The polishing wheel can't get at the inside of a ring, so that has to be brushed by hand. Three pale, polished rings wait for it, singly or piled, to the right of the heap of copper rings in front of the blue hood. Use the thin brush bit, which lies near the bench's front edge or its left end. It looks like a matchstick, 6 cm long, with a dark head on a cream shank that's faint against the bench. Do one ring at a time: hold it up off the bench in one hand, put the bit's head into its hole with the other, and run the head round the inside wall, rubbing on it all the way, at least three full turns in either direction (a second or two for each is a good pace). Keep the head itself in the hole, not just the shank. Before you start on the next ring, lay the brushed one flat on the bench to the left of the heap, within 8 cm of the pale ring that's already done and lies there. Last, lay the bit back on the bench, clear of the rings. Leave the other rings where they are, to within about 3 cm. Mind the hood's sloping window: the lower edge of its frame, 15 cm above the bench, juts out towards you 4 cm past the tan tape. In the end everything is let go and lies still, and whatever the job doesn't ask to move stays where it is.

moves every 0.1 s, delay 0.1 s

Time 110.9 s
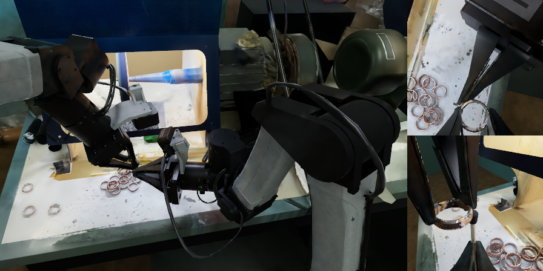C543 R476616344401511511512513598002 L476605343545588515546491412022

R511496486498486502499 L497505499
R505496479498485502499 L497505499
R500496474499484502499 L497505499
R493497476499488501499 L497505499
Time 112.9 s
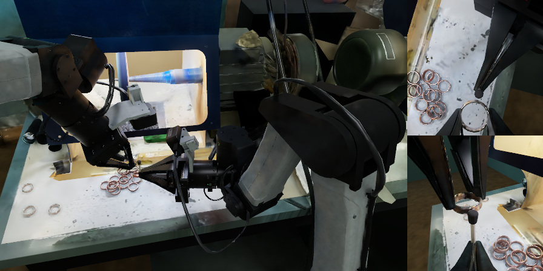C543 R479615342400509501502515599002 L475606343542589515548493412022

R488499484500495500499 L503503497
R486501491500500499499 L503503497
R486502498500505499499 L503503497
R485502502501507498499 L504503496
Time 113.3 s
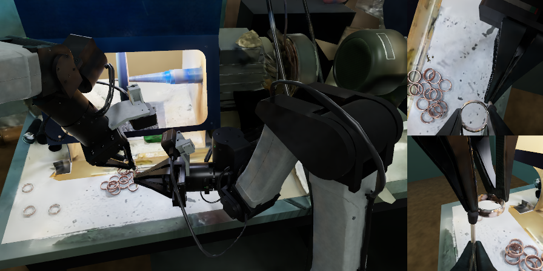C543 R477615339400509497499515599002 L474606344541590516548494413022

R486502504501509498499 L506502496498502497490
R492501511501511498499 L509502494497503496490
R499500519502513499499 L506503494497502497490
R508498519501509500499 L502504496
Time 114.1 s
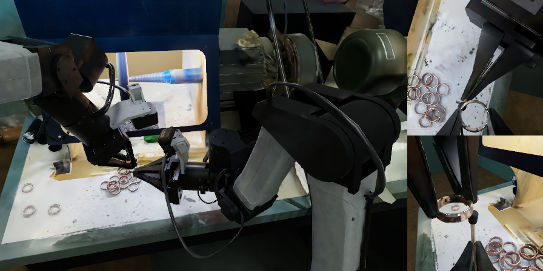C543 R477616344401511511512514598002 L476605343544588516547492412022

R510495486499486503499 L499505497
R505495480498485502499 L499505497
R500497475498484502499 L499505497
R493498478499488501499 L499505497
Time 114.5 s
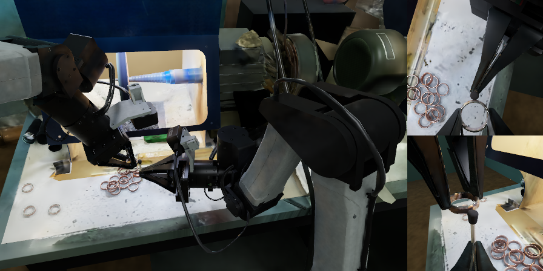C543 R480615342400509502504514599002 L476605343544589516547492412022

R488499482500493500499 L500505498
R484500487500498499499 L500505498
R481501491500502499499 L502504497
R485502501501507498499 L504503497
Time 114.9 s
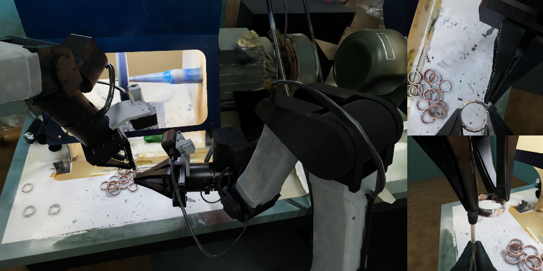C543 R477616338400509497498515599002 L474606344542589516548494412022

R487501508502510498499 L504503496
R495501516502512499499 L502504497
R501500522501514499499 L501504498
R508499519501509500499 L500505498
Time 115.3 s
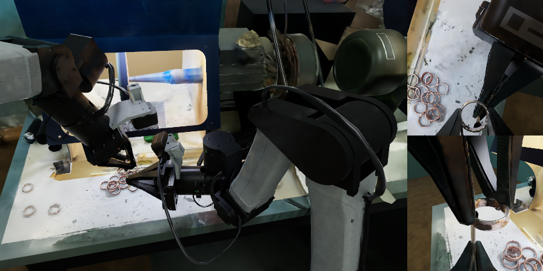C543 R474616340401511505507514599002 L475605343544589515547492412022

R512498514499503500499 L500505498
R513497504499496501499 L500505498
R512496496499492502499 L500505498
R503496488499490502499 L500505498
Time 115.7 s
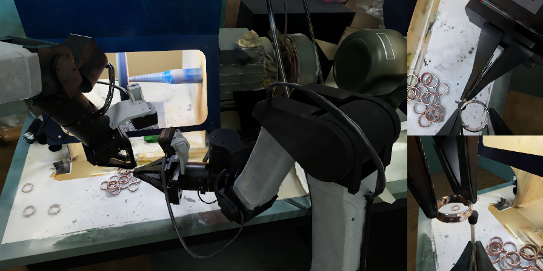C543 R477616344401511510512514598002 L476605343544588515547492412022

R498497486499491501499 L499505498
R496497487500492501499 L499505498
R495497488500493501499 L499505499
R495497490500495501499 L499505499
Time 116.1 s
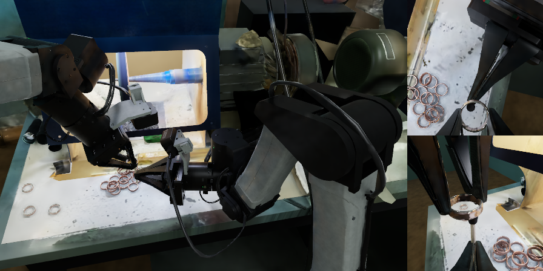C543 R477616342401511505506514599002 L476605343544588515547492412022

R497498494500497501499 L499505499
R499498499500499500499 L499504499
L499504499
L499504499
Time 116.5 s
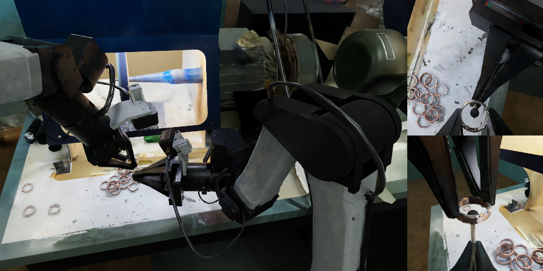C543 R476616341401510504505514599002 L476605343544588515547492412022

L499504499
L499504499
R499498500 L499504499
L499503499
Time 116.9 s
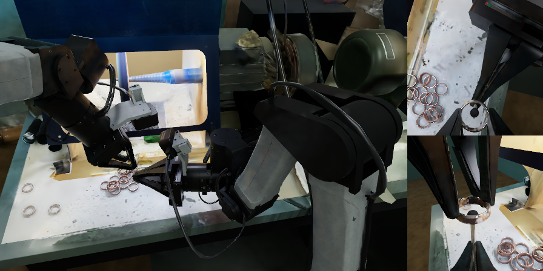C543 R476616341401511503505515599002 L476606343544589515547491412022

hold
hold
hold
R503496501501499502499
R507494503502498503499
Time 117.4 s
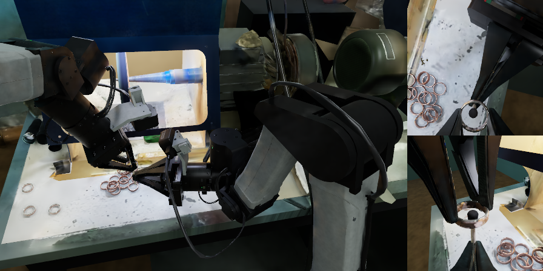C543 R476616341401510503505514599002 L476606343544589514547491412022

R508494496502494503499
R510496491500491502499
R500499488499492501499
R491501487499495500499 L498500501
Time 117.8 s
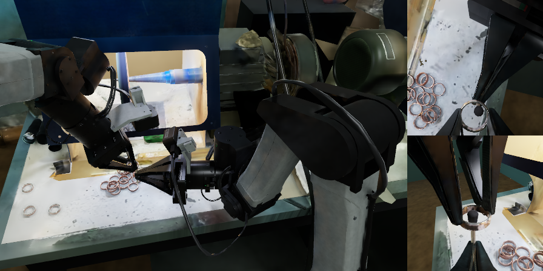C543 R478614340400508499500513599002 L476606342544589514546490412022

R486503491500500499499 L497500502
R484504496500504498499 L497500502
R486505502500508498499 L498499502
R488504505500510498499 L499499503
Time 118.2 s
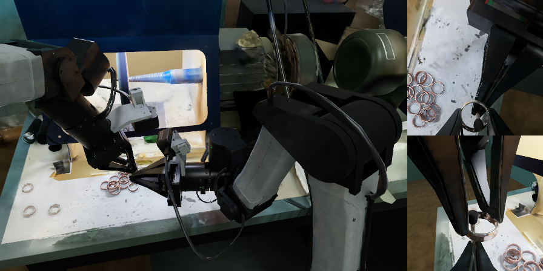C543 R475615339400509501502513599002 L476607342543589513547490412022

R493504511501511498499 L501497502
R499503516501512499499 L504496501501501497490
R506502514500508499499 L506496500501501496490
R511501512499504500499 L505496501501501497490
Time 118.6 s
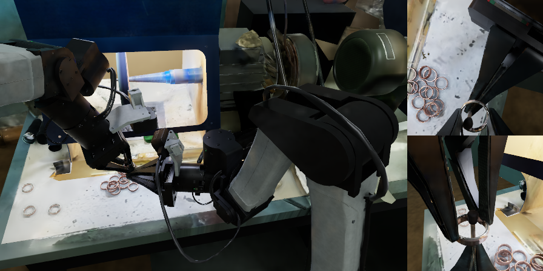C543 R473615341401510509510512599002 L474608343541590514548492412022

R514500507499499501499 L505496500500501497490
R516499503499496501499 L504496500501501497490
R514499497498493501499 L504496500500501497490
R513498493498491502499 L504496499
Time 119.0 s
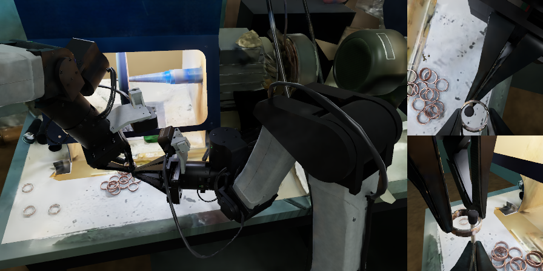C543 R476615342401510506507512599002 L475607343542590514547492412022

R509499488498490502499 L502497500
R505499483498488501499 L499498501
R496502484499493500499 L497498502
R490503488499497499499 L498498502
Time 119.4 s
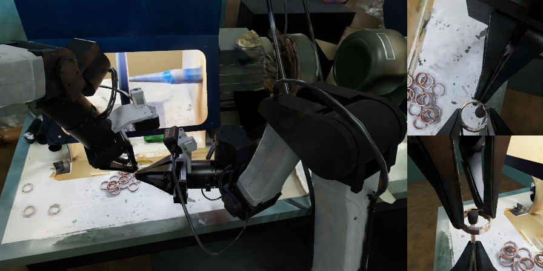C543 R478614340400508498499513599002 L476607342544589513546490412022

R487503494500502499499 L498498502
R485504498500506499499 L498498502
R487504503500509498499 L498498503
R488505506500510498499 L499497503
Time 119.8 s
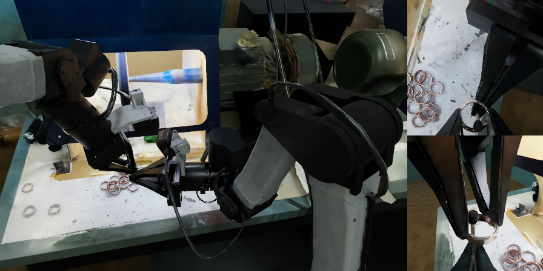C543 R475614339400509500502512599002 L476607342543590513547491412022

R494505511500511498499 L501496503
R499505516500512498499 L504495502501501497490
R506503514499508499499 L505494501501501496490
R511502512499504500499 L504495501501501496490
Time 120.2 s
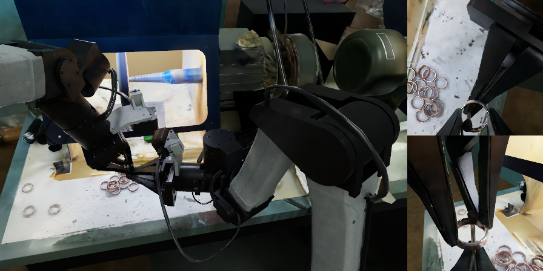C543 R473615341401510509510511599002 L474608342540591514548492412022

R514501506498499501499 L505494501501501496490
R516501502498496501499 L504494501501501497490
R515501496498492501499 L504495501501501497490
R514500493498491501499 L503495501
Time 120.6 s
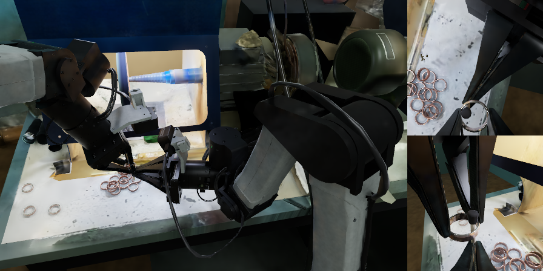C543 R476614342401509506507512599002 L475608342542590513547491412022

R509500488498490501499 L501496501
R504500484498489501499 L500496501
R496502485499493500499 L499497502
R490503488499497499499 L499497502
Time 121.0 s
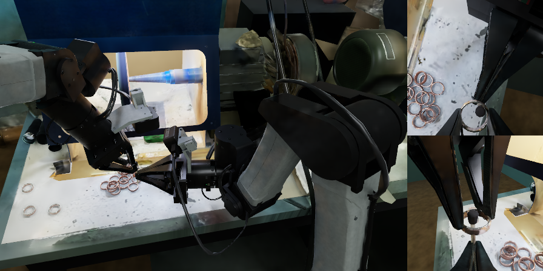C543 R478614340400508498499513599002 L476607342544589513546490412022

R487504493499502499499 L498497502
R485504498500506498499 L498497502
R487505503500509498499 L499496503
R489506507500511498499 L500496503
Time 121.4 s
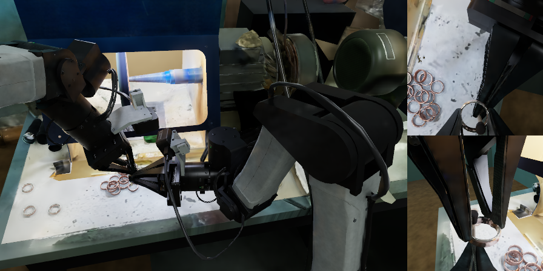C543 R475614339400509500501512599002 L475608342542590513547490412022

R495506512500512498499 L501495503
R500506516500513498499 L503494502502500497490
R507504515499509499499 L505494501501501496490
R512503513499504500499 L505494501501501497490
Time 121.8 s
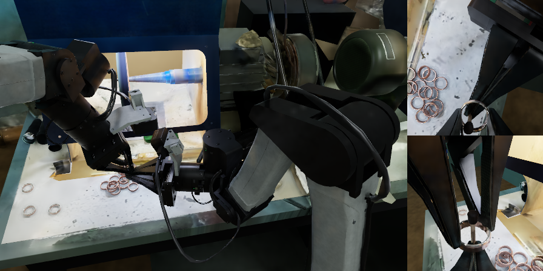C543 R473615341401510508510511599002 L474608342541590514548492412022

R514502506498499500499 L504494501501501497490
R516501502498496501499 L504494501501501497490
R515501496498493501499 L504494501501501497490
R514500493498491501499 L503495501
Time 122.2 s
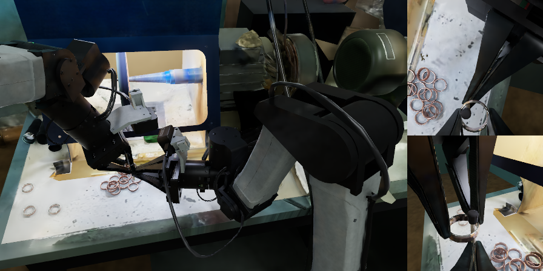C543 R476614342401509506507512599002 L475608342542590513547491412022

R509500487498490501499 L502495501
R504501483498489501499 L500496501
R497502485499493500499 L499496502
R490503488499497500499 L499496502
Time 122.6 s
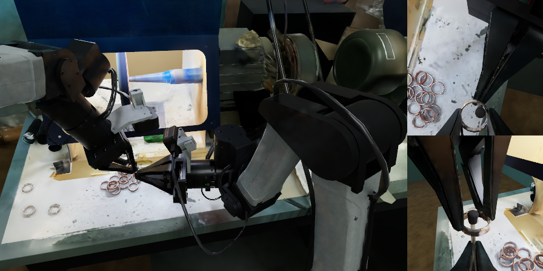C543 R478614340400508498499513599002 L476607342544589513546490412022

R488504493500502499499 L499496502
R486505498500506498499 L499496502
R487506503500509498499 L499496503
R489506506500511498499 L499496503
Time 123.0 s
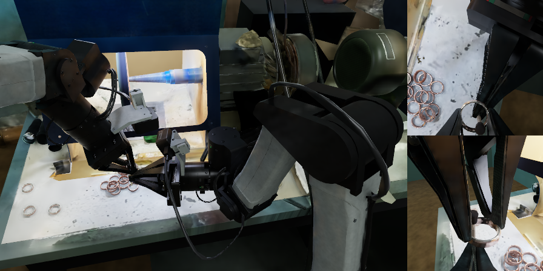C543 R475614339400509500501512599002 L476608342543589513547490412022

R495506512500512498499 L501495503
R500506516500513498499 L503494502502501497490
R507504515499508499499 L505494501501501497490
R512503513498504500499 L505494501501501497490
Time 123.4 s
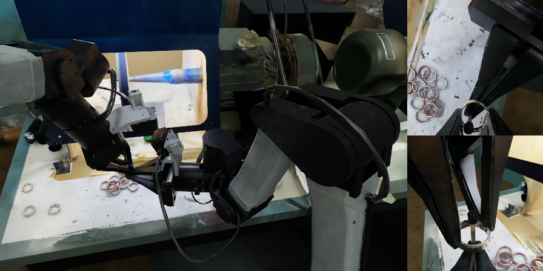C543 R473615341401510508510511599002 L474608342541590514548492412022

R513502504498498501499 L504494501501501497490
R513501498498494501499 L504494501501501497490
R506502492498494501499 L504494501501501497490
R501503491498495500499 L503495501
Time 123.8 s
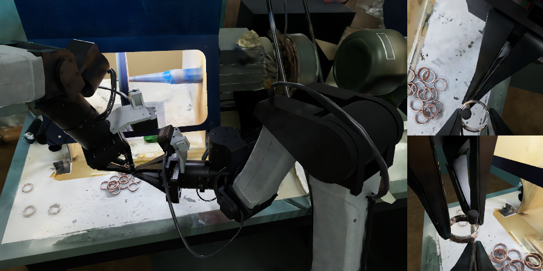C543 R476614342401509507508511599002 L475608342542590513547491412022

R498503490498496500499 L503495501
R497504489498496500499 L503495501
R498504491498497500499 L502495501
R499504495 L502495501
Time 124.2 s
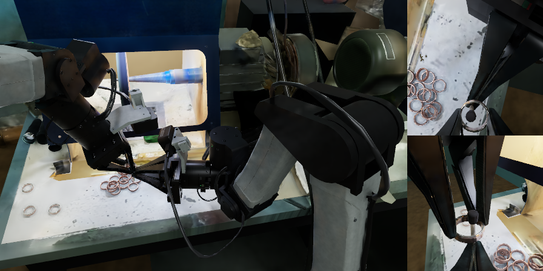C543 R476614341400509504505511599002 L475608342542590513547491412022

R502505499498500499499 L502495501
R502505500 L502495501
R502505499 L502495502
R501505499 L502495502
